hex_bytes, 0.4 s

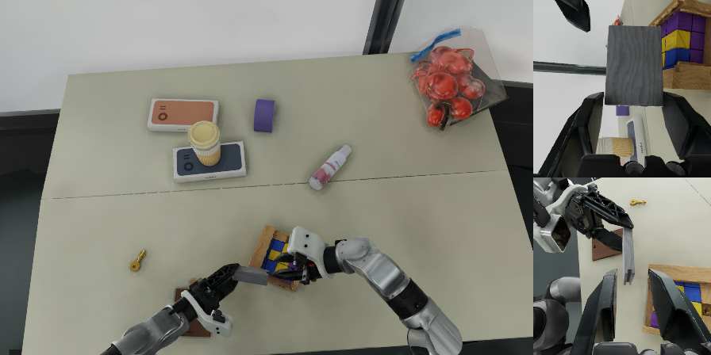R 6 881 226, -87 49 2, 15 24 96, 25. L -78 929 222, 75 20 63, -5 97 -25, 47. Camera 1058, -2 90 43, 100 2 0

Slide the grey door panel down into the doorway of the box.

7FF80683F80781E800B448018047FB80080080095B
